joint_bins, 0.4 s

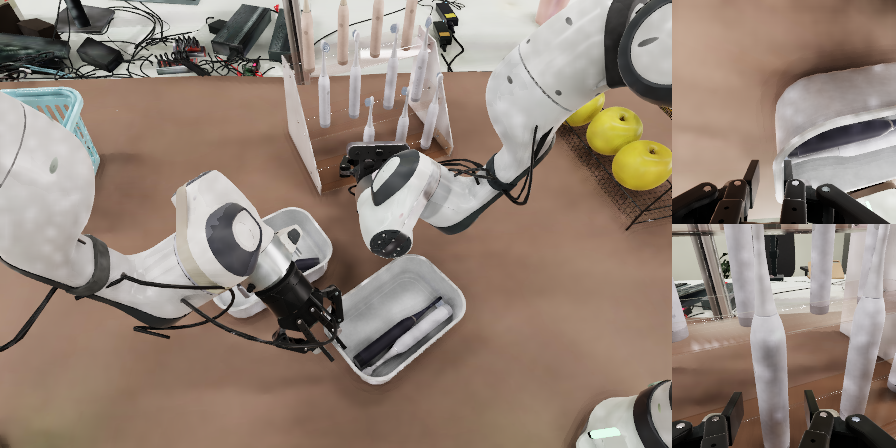R joints 8 48 34 -116 -141 112 147, 614 -160 59, 94 2 -33, 2 -100 -1, 54. L joints -74 30 5 -121 -85 143 -25, 153 -71 64, -39 -53 -75, 57 -78 25, 25. Camera -111 -69 769, 59 -1 -80, -2 -100 0

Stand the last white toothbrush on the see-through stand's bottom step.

127 128 129 128 128 128 128 153 129 128 127 128 129 128 128 0
